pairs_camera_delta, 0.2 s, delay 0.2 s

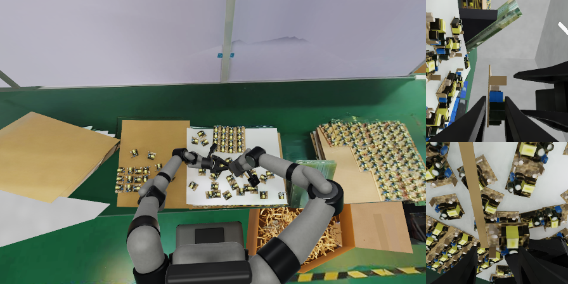R 114 120 1087, -14 22 96, -79 56 -24, 34. L 79 121 1122, 99 14 -7, -1 -43 -90, 16. Camera 1163, 1 -40 -91

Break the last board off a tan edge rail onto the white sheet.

R: position x=-6 y=+3 z=-2 rotation rx=+0.3 ry=-0.2 rz=-1.2 grip=+2 | L: position x=+0 y=+0 z=+0 rotation rx=+0.0 ry=+0.1 rz=+0.0 grip=-16
